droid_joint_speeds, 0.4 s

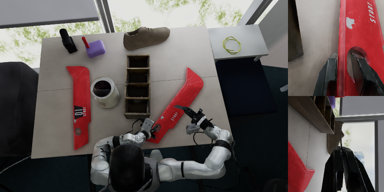R joints -24 -116 52 15 -4 -66 -34, 270 -253 217, 74 63 -22, 23 7 97, 2. L joints -45 17 -65 -17 -77 28 56, 231 -113 31, 56 -60 -57, -59 -77 24, 18. Camera 47 -48 1059, 34 -1 -94, -5 -100 -1

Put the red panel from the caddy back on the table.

[0.00, 0.00, 0.00, 0.00, 0.00, 0.00, 0.00, 1.00, 0.08, -0.02, 0.03, 0.03, 0.09, 0.04, -0.05, 0.62]
